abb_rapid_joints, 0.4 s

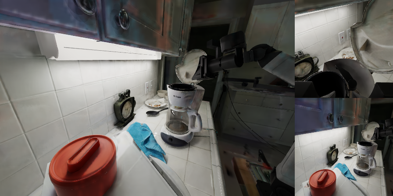R joints -20 89 119 -49 20 13, 365 -186 353, 72 -63 -30, -68 -73 -11, 33. Camera 354 443 451, 39 -85 -34, -91 -42 2
MoveAbsJ [-20.4,88.6,118.9,-48.8,19.5,12.8], vmax, fine, tool0;
g_MoveTo 32.6;

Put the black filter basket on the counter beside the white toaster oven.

MoveAbsJ [-17.2,87.4,119.3,-54.6,23.4,16.1], vmax, fine, tool0;
g_MoveTo 32.4;
